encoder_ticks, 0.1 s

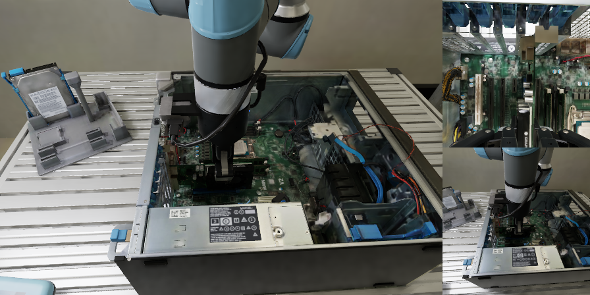R joints 66 -85 122 -125 -91 -114, 457 -65 93, -3 0 -100, -100 1 3, 21. Camera 764 -92 485, -69 6 -72, 7 100 1
2793,1076,3433,627,1015,747,21

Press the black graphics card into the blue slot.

2793,1079,3436,621,1015,747,0
